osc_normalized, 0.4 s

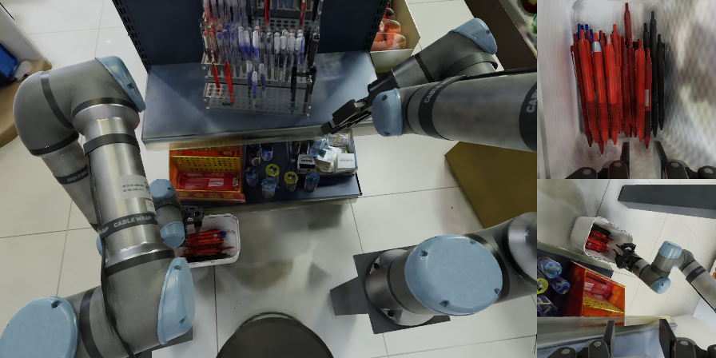R 352 -217 658, -4 74 -67, -35 61 71, 43. L 285 245 140, -24 2 -97, -97 6 24, 24. Camera -21 -15 1250, 41 -6 -91, -15 -99 0

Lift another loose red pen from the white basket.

[-0.001, -0.002, -0.002, 0.000, 0.000, 0.000, 0.00, -0.001, 0.001, 0.004, 0.000, 0.000, 0.000, 0.44]
